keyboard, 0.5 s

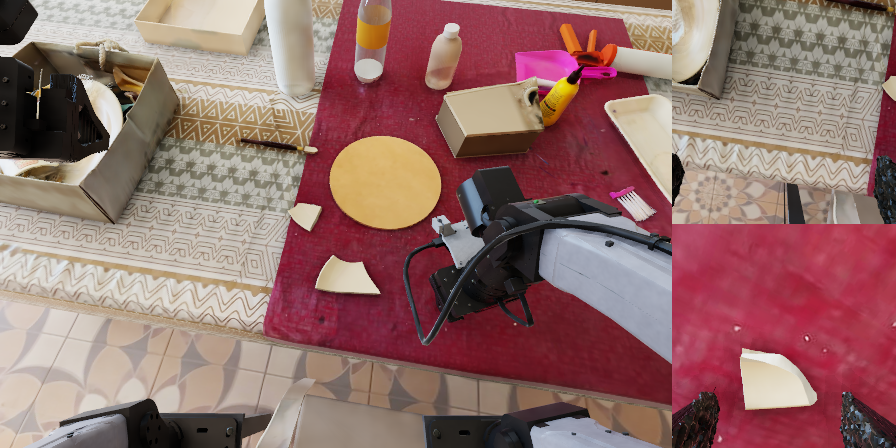R 197 533 142, 0 100 0, 95 0 30, 61. L -266 258 221, 1 90 44, 100 0 -3, 94. Camera 551, 1 89 46, 100 -1 0

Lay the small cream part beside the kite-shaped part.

R> f7 s5 k1 l1 x1
